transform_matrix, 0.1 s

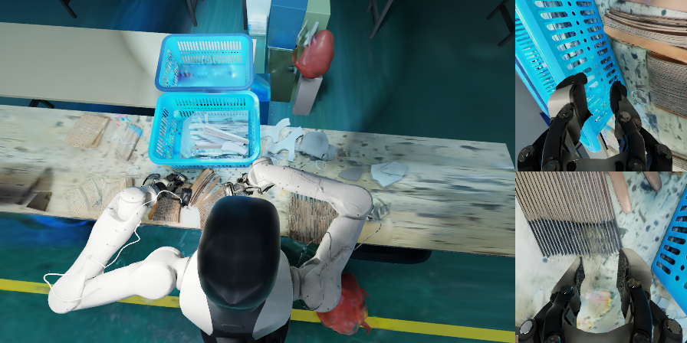R 359 45 100, -1 42 -91, 91 38 17, 38. L 352 308 167, 62 -34 -71, -64 30 -70, 24. Camera 77 -45 1072, 35 2 -94, 8 -100 1
right matrix: -0.418 0.908 -0.006 0.359 0.825 0.383 0.417 0.045 0.381 0.170 -0.909 0.100; gripper: 0.038
left matrix: -0.453 -0.644 0.616 0.352 -0.891 0.300 -0.341 0.308 0.035 -0.703 -0.710 0.167; gripper: 0.024

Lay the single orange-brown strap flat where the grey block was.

right matrix: -0.223 0.974 -0.032 0.355 0.855 0.211 0.474 -0.004 0.468 0.078 -0.880 0.093
left matrix: -0.643 -0.564 0.519 0.344 -0.765 0.515 -0.387 0.281 -0.048 -0.645 -0.762 0.143
